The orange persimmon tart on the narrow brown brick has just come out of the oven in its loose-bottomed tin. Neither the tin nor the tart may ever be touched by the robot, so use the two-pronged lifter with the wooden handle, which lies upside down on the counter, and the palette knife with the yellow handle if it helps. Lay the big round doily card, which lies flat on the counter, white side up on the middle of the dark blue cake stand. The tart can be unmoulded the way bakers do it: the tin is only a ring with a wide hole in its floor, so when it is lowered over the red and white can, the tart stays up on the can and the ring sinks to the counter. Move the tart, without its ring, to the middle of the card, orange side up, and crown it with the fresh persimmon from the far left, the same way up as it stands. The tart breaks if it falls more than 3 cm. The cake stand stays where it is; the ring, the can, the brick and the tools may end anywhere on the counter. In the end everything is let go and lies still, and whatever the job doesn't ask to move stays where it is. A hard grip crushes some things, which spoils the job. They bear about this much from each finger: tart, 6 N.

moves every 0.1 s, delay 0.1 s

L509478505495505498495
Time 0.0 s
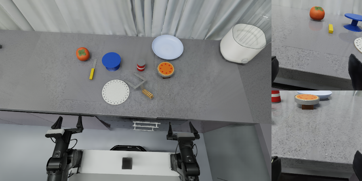C566 R565691289501530595600494501098 L418686295497522598600494504098

L519457510490509497495
L528439517489513496492
L533434522490515495494
L539440528490517495492
L542445531490518495495
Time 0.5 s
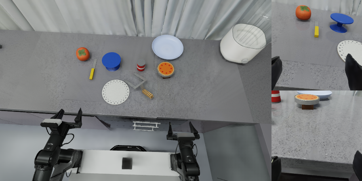C566 R565691289501530595600494501098 L428666302513537592599489490086

L547452535490519496493
L550457537490521495494
L556466539489522495492
L559472539489523495495
L562481537488522495493
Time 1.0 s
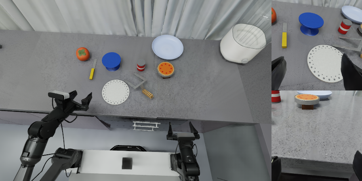C566 R565691289501530595600494501098 L446653316535550579593483469075

L564488535488522495494
L566496531488522494492
L567499527489522493494
L568504522489523493492
L568506518489523492495
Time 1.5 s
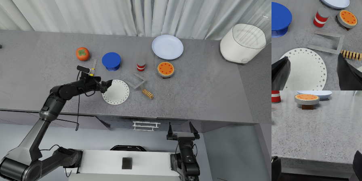C566 R565690289501530595600494501098 L470657335555564554582472450063

L567509513490522492493
L567510509490522491494
L561508502492520491494
L555503497493518491500
L543494491495514491500
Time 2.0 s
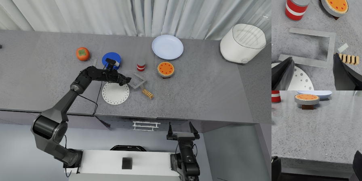C566 R565690289501530595600494501098 L494675346566569528568460438053

L535486488497512491500
L524475485499509492500
L517465482501508492500
L513460480501506492500
L511458480501506492500
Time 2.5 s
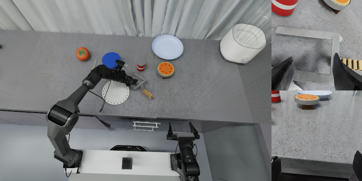C566 R565690289501530595600494501098 L502684349568570519563456436052

L511458480501506492500
L511459479501506492500
L509463482502505493500
L506472487502503495500
L503484493501502497500
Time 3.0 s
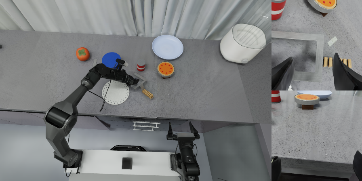C566 R565690289501530595600494501098 L504677345573566517558453434052

L501494497
hold
hold
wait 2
R495493501495503516500 L507512502
R489486501489506532500 L515523503
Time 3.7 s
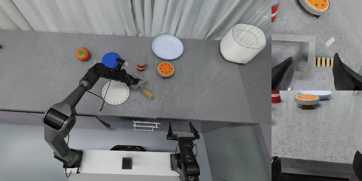C566 R564691289500532595600496501098 L505674344575565516556452432052

R483477503485508545492 L521531504500500500495
R480469504485510550492 L523537506499499500495
R477468506485510550492 L520532507500499501490
R475469507484510550495 L518526507500499501492
R472469509483510550494 L511516505500499501460
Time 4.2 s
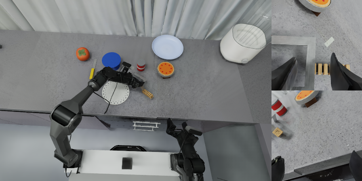C566 R556683290486546588581556484087 L513685344575565515555452432041

R470468510481510550495 L505507504501499500460
R468467511480509550494 L501502504501499500474
R467467512478509550500 L501501503501499500487
R465467513477508549494 L500483503501498499487
R464466514475507548495 L500464504501497498487
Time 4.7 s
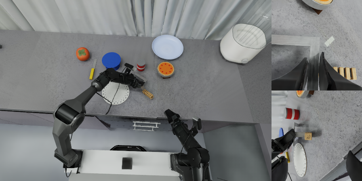C566 R545672295465551579524586455077 L515686345575564515555452432014

R464465515474506548493 L494454495495496493490
R463464516473505547495 L487452484490495488490
R464463517472505547494 L479455475484493480490
R465462518472504547500 L473458473479490474490
R466461519471503547494 L472462477481489473490
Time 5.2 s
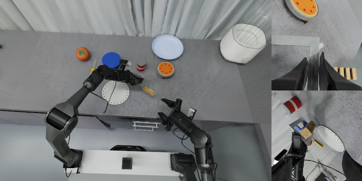C566 R534662304446548569472567431068 L511670341583554514552437442014

R467459520470502547500 L474465482484489474490
R472461517474500541500 L480472487489491479490
R476464513478498536500 L484479491491493484490
R481471503487496524500 L491488493494497490490
R485476494495495515500 L496495495496500494490
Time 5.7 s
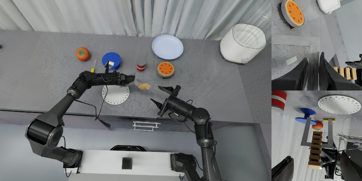C566 R527654316430538561440517421063 L502657337592533523539416463014

R487479488499494510500 L500499496497502497490
R488480487501493508500 L501501496498502498490
R488480487501493508500 L501501495498502498490
R488480487501493507500 L501501496497502498490
R490484488501494506500 L501501496498502498490
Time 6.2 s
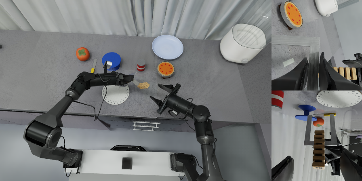C566 R526652317428535560439510422063 L501657337592531524538415465014

R492489490501495504500 L501501496498502498490
R495493492501497502500 L501501497
R498496495
R499498497
hold
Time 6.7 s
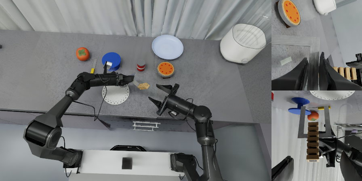C566 R524649315424532557442508419063 L501656336593530522536413465014

hold
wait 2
R489503510501499500500
R477506519502498500500
R471509525502498500493
R472511528502500499493
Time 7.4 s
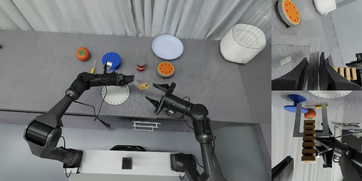C566 R519649317422531555445509417061 L501656336593530522536413466014

R477509523501500499486
R480507518501500499489
R488504510501500499460
R494502504501500499460
R498501502502500499469
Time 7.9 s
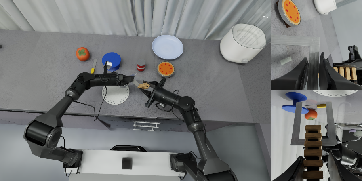C566 R512652325423530556444510418027 L501657336593530522536413466014

R498501499501499499479
R498501499501499499479
R498500499501499499479
L500500501500500500523
L500500501500500500523
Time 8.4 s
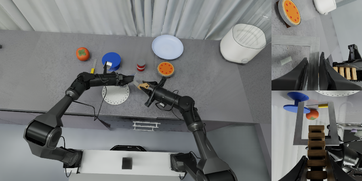C566 R512652325423530556444510418022 L501657336593530522536413465016

L500500501500500500516
hold
hold
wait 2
L484497496
L467494492499499501500
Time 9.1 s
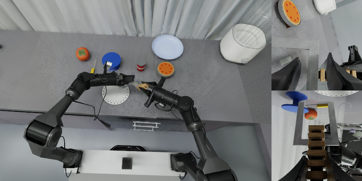C566 R511652325422530555445511417022 L500657336593529522535413466035

R510501500512498488490 L463500489497500506509
R519502500525496476490 L467509487495502511509
R526502499533494467490 L478530490492503522510
R529501498537492463490 L486545495489502531507
R531502498536491462490 L485553505490498538510
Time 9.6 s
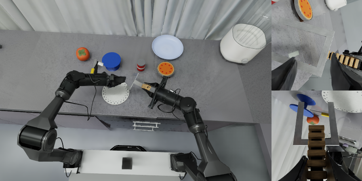C566 R516654325427536558458542420022 L488659334588544519547417470047

R532504498535491461490 L482559513491494541507
R534506498533491459490 L476557525495489542510
R534508497531491458490 L471552535500485542507
R536510497529490457490 L468542546506482541509
R537511498528490456490 L467533555512481540507
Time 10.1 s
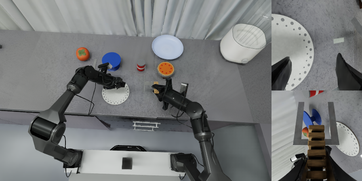C566 R528655323440546565506584446022 L481681338550585515586453483063

R539512497526489455490 L471521559518481534509
R539513497524489454490 L475511559523483530506
R541514496522488453490 L482502551523487523505
R541514496520487452490 L488494545523492517500
R543514495518487451490 L492488534519497511500
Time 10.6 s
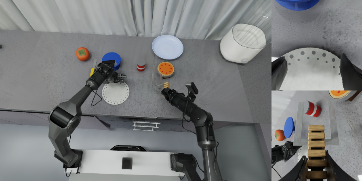C566 R543659319460558571570569483022 L474693355504594535600494502074

R544514495516486451490 L494485525515500507500
R545514494513486450490 L495484520513503505500
R546513494512486450490 L496484518512503505500
R537520496509489461490 L496485517512504505500
R528528499506493472490 L496485517512504504500
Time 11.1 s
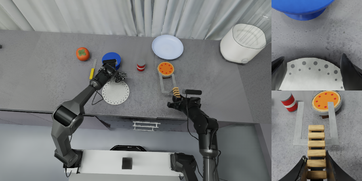C566 R558666313482567572598514512022 L474693358501592539600497504075

R518520503505498484490 L496486515510503504500
R514508507505501491490 L495489510507502504500
R511499508505502495490 L495492506505501503500
R510497508505503496490 L497494504503501501500
R509497508505503497490 L499496502
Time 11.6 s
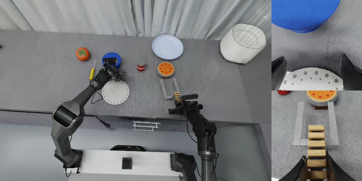C566 R560671312486570570599503517022 L473690362500589546600499502075

R508497508505503497490
R508498507504503497490
R506499505503502498490
R503499503
R501500502
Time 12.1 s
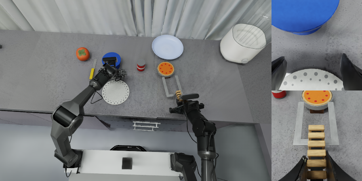C566 R562671314489567573599500515022 L473689362500588547600499501075

hold
hold
hold
hold
R500516499 L499511500494500500500
R500531498498500500490 L499522501488500500500
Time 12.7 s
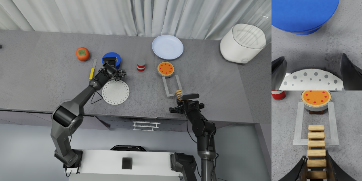C566 R562671314490567574599500514022 L473689362500589547600499501075

R499540500 L500527500488500500500
R497540503498500500490 L499529498490499500500
R495530515 L500526497494499500500
R494520525 L501523497496499499500
R493508534501499500490 L502519489
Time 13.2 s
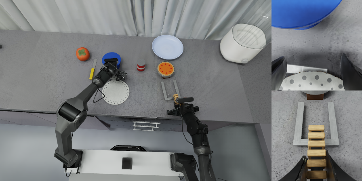C566 R562686315490569572599500513022 L473698362499593537600501500075

R492500539 L503515482
R491493542503499500490 L505513473
R491490543503499500490 L506515466496498501500
R491488542504499500490 L508516461495498501500
R491486542504499500490 L509517458494498501500
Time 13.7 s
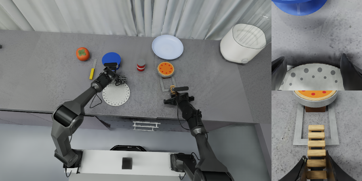C566 R560688331490569572599501513022 L473699355500592539600500500075

R493486536504499499490 L510518456494498501500
R494486529504499499490 L510519455494498501500
R496480518504499499490 L509520454494497501500
R497473509505499499490 L508520454494497502500
R498464505506499499490 L507520458494497502500
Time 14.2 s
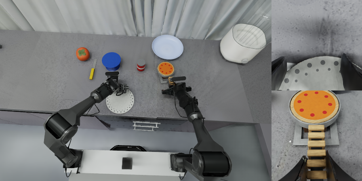C566 R559687344490568573599501512022 L476699341500592539600500499075

R498459503507499499490 L505520461494497502500
R499448499507499499490 L504519466494497503500
R499437496507499500490 L503519469493497503500
R496429497509499500490 L501507479494498503500
R494427497509499500490 L498494488494498502500
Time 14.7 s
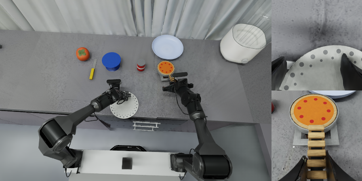C566 R558678344490569572599501513022 L479699330500592539600500499075

R484436500508497500490 L501481485496509497500
R475444501507495500490 L506469482499521491500
R464452505507493500490 L505463474505525485500
R457460508506492500490 L504463470510523481500
R453467511505491500490 L496471462508504474490
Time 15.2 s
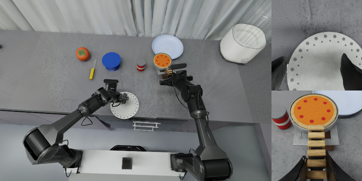C566 R549663346485568572598501519022 L480686323519590539597489479075

R452470511505491500490 L490477457502487469490
R455472511506491500490 L483492453493472463485
R457472510506492501490 L479503452488464459489
R466474508506494501490 L478519454483462457485
R475475505506495501490 L479529458481462455489
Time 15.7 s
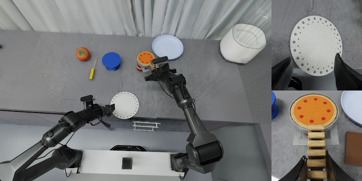C566 R527663352476572565595502532022 L467678300546573550582443507051

R487473502507497501490 L485538467482470461490
R496470500508499501490 L490543476484476466494
R500467499509500502490 L496544487491485478500
R501465498509500502490 L499545495494490486500
R501466498510500502490 L501534500497494492500
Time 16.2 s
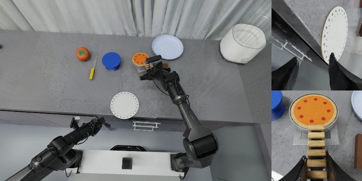C566 R524665353475573563594503534022 L460693288557561556548421538041

R501466498510499502490 L502525501499497495500
R501469498509500502490 L503516502498498498500
R501475500507500501490 L504511503497499499500
R500485501505500501490 L504508503496499500500
R500495501 L504507503496499500500
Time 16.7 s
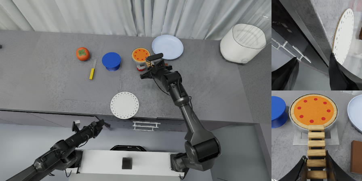C566 R524657353474568568594501534022 L459699287558557558542418538041

L504508503496499500500
R500503500 L504508503496499500500
R500503499 L503507503497499500500
R500503499 L501505502
R500503500 L500503501
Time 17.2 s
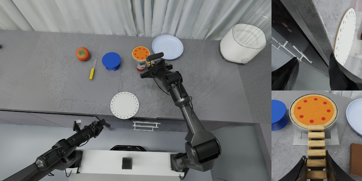C566 R524656353474567570594501534022 L460700288558558557542418539041

L500502500
hold
hold
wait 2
R501510500
R501519501499500499490
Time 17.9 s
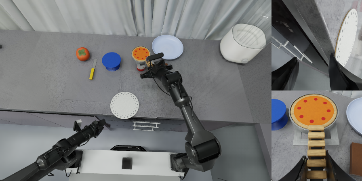C566 R524657353474567569594501534022 L460701288558559557542419540041

R501526501
R501528502
R501526502
R501523502
R500522502499499500490
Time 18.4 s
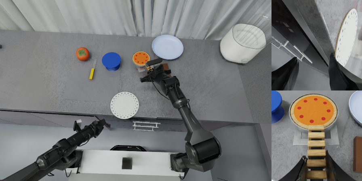C566 R525667353475568569594501534022 L460701288558559557542419540041

R500521501
R501525501498500499490
R502531501497500499490
R501538501497500499490
R501542501
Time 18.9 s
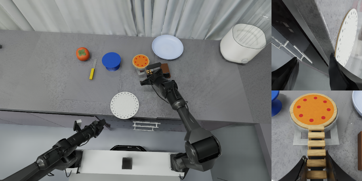C566 R525675353474568569594501534022 L460701288558559557542419540041

R501544500497500498490 L503479504
R502543499496500498490 L506457508
R504534493496500498490 L513444516498501502493
R505526487496499499490 L517443521496501505493
R508520479496499499490 L525451531493501508490
